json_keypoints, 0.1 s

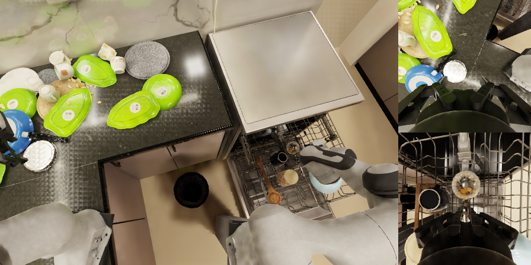R 403 -633 -280, 18 23 -96, 35 -92 -15, 13. L 244 518 185, 1 0 -100, -75 -66 -1, 85. Camera 100 -106 901, 33 2 -94, 7 -100 0
{"right": {"points": [382.4, -660.6, -164.6, 397.7, -618.2, -277.1, 409.3, -648.7, -282.1]}, "left": {"points": [242.9, 518.1, 305.0, 204.9, 482.8, 184.7, 283.6, 552.3, 185.3]}}

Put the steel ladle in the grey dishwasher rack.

{"right": {"points": [382.6, -660.6, -166.6, 400.2, -624.1, -280.0, 407.2, -642.6, -283.1]}, "left": {"points": [242.6, 518.0, 305.0, 204.7, 482.7, 184.7, 283.5, 552.1, 185.3]}}
